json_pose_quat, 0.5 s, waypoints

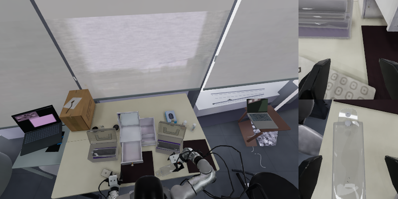R 205 -159 69, -19 62 -77, 97 26 -3, 75. L 191 221 44, 94 5 -35, 5 -100 -1, 58. Camera -46 6 1071, 65 -4 -76, -7 -100 0
{"right": {"position": [0.205, -0.159, 0.069], "rotation": [0.281, -0.578, -0.741, -0.196], "gripper": 0.075}, "left": {"position": [0.191, 0.221, 0.044], "rotation": [0.016, -0.821, -0.017, -0.571], "gripper": 0.058}}

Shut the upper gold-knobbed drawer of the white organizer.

{"right": {"position": [0.200, -0.166, 0.073], "rotation": [0.316, -0.551, -0.734, -0.240], "gripper": 0.076}, "left": {"position": [0.187, 0.161, 0.084], "rotation": [-0.086, -0.830, 0.134, -0.535], "gripper": 0.059}}
